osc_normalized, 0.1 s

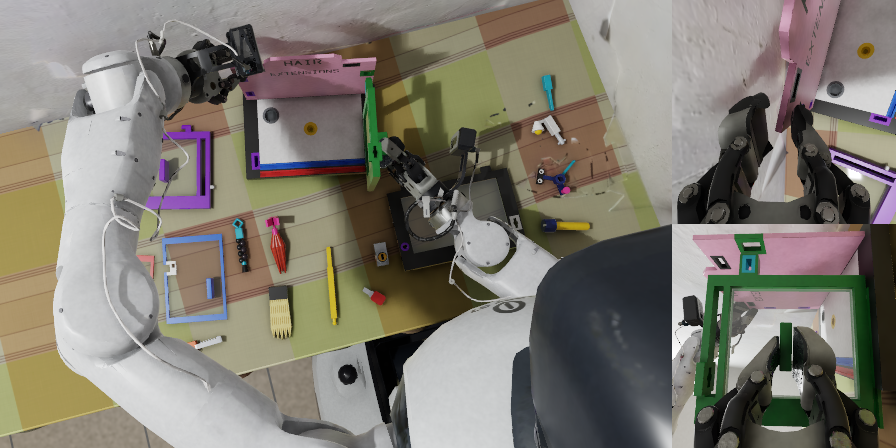R 416 40 101, 88 47 2, 2 1 -100, 11. L 579 252 198, 29 -57 -77, -94 -3 -33, 18. Camera 209 171 1185, 8 -1 -100, -25 -97 -1

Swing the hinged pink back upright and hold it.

[0.019, -0.004, 0.000, 0.000, 0.000, 0.000, 1.00, 0.000, 0.000, 0.000, 0.000, 0.000, 0.000, 0.71]
